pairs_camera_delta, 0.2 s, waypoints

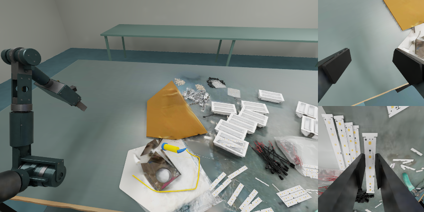R 737 303 635, 0 79 61, -17 60 -78, 16. L -366 -4 679, 21 49 85, 87 29 -38, 72. Base. Camera 682, 0 -79 -61

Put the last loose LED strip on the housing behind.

R: position x=-2 y=-11 z=-1 rotation rx=+0.7 ry=-0.1 rz=-0.2 grip=-5 | L: position x=+0 y=+0 z=+0 grip=-1 | base forward=+0 left=+0 turn_left=+0.0
